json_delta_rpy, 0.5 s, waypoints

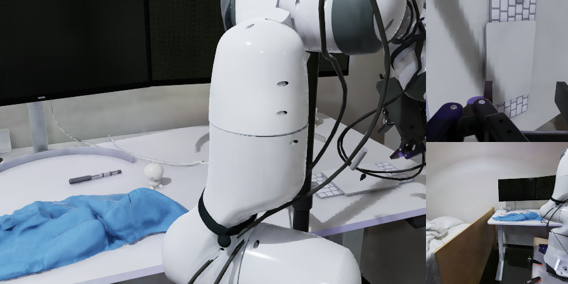R 489 -363 162, 61 19 -77, 73 23 64, 60. Camera -534 81 567, 93 -5 -36, -5 -100 0

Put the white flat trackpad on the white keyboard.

{"arm": {"position": {"x": 3.0, "y": -3.0, "z": 1.3}, "rotation": {"roll": -0.1, "pitch": 0.1, "yaw": 0.1}, "grip": 0.69}}
